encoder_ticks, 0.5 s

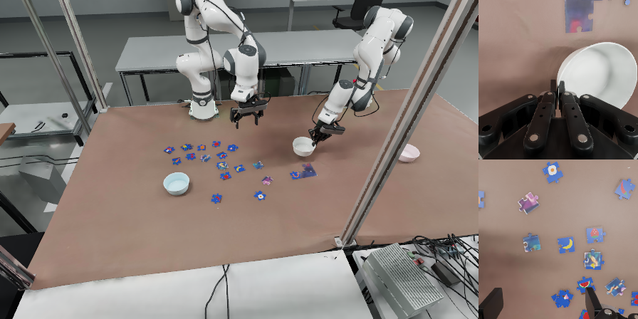R joints 12 -1 9 -124 1 123 9, 494 -328 257, 0 0 -100, 20 -98 0, 88. L joints -28 31 -18 -113 -1 152 -43, 448 47 76, -1 -23 -97, 2 -97 23, 4. Camera 1492 -486 987, -73 9 -68, 12 99 0
2189,2040,2145,636,2060,3449,2152,88,1724,2404,1848,758,2032,3779,1558,4

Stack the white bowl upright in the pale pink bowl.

2189,2040,2145,636,2060,3449,2152,88,1819,2305,1811,658,1971,3780,1660,0
